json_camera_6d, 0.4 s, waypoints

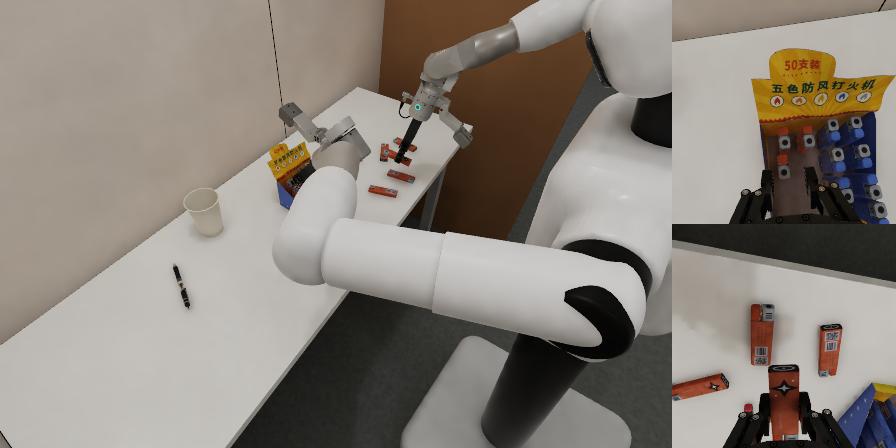R 180 -191 1061, -24 61 75, -37 66 -66, 25. L -94 -116 963, -45 18 87, 69 -56 47, 29. Camera 750, -1 -67 -74
{"right": {"position": [0.180, -0.191, 1.061], "rotation": [0.895, 0.441, -0.069, -0.374, 0.656, -0.655], "gripper": 0.025}, "left": {"position": [-0.094, -0.116, 0.963], "rotation": [-0.569, -0.811, -0.132, 0.686, -0.557, 0.468], "gripper": 0.029}}

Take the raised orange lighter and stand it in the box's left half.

{"right": {"position": [0.129, -0.175, 0.992], "rotation": [0.812, 0.555, 0.180, -0.292, 0.653, -0.699], "gripper": 0.000}, "left": {"position": [-0.070, -0.151, 0.908], "rotation": [-0.510, -0.859, 0.037, 0.857, -0.504, 0.103], "gripper": 0.030}}
